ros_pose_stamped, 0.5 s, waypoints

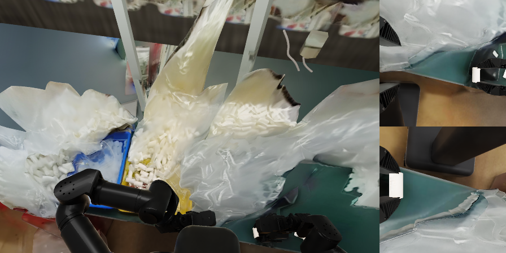R 202 -242 66, -3 40 -92, 100 9 1, 32. L 205 -27 112, 6 -52 -85, -99 -10 -1, 55. Camera 22 35 1252, 49 1 -87, 2 -100 0
right_pose: {position: {x: 0.2018, y: -0.2421, z: 0.0658}, orientation: {x: -0.661, y: -0.722, z: -0.141, w: 0.149}}
right_gripper: {position: 0.0320}
left_pose: {position: {x: 0.2050, y: -0.0266, z: 0.1118}, orientation: {x: 0.714, y: -0.645, z: 0.206, w: 0.181}}
left_gripper: {position: 0.0547}

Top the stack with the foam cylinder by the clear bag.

right_pose: {position: {x: 0.2295, y: -0.3752, z: 0.0790}, orientation: {x: -0.758, y: -0.623, z: -0.151, w: 0.119}}
right_gripper: {position: 0.0314}
left_pose: {position: {x: 0.2052, y: -0.0266, z: 0.1120}, orientation: {x: 0.714, y: -0.644, z: 0.207, w: 0.180}}
left_gripper: {position: 0.0556}
